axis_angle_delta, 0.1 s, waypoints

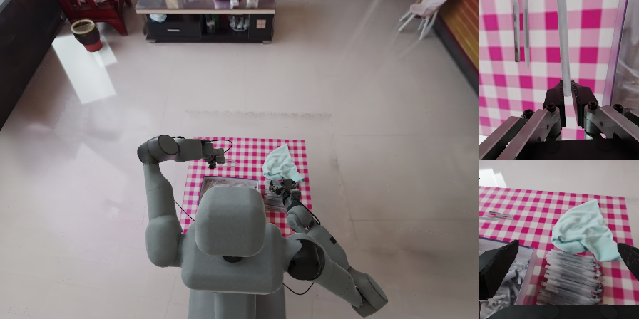R 420 -205 270, 80 13 -58, 15 -99 -2, 100. L 578 166 93, 19 -4 -98, -98 -7 -19, 8. Camera -134 -32 1446, 49 3 -87, 5 -100 -1

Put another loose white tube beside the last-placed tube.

left position: 3.8 -0.2 -1.0; rotation: -0.16 -0.79 -0.59 5.1; gripper: 0.0
